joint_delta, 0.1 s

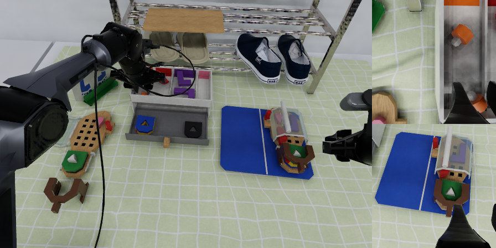R joints 4 54 -42 1 39 -1, 270 -278 204, 65 6 -76, 9 -100 0, 31. L joints -19 124 -110 7 58 -20, 507 160 101, 36 -1 -93, -2 -100 1, 29. Camera -20 18 579, 64 1 -77, 5 -100 2

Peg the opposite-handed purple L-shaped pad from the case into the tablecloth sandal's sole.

R500500500500500500501 L494456504508496487501
